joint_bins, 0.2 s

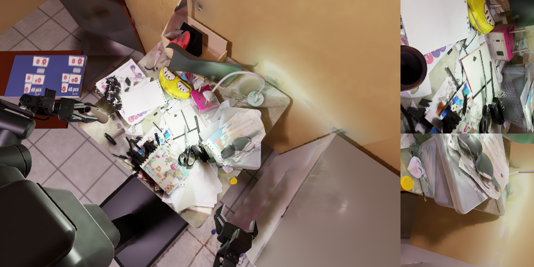R joints 21 -12 -26 -152 0 69 42, 366 -312 165, 79 26 -55, 31 -95 0, 107. L joints 48 14 51 -134 12 19 -73, 220 372 134, 61 -56 -56, -68 -73 0, 40. Camera 323 -159 892, 19 19 -96, 70 -71 0

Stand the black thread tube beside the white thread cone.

128 128 128 128 128 128 128 255 128 128 128 128 128 128 128 0
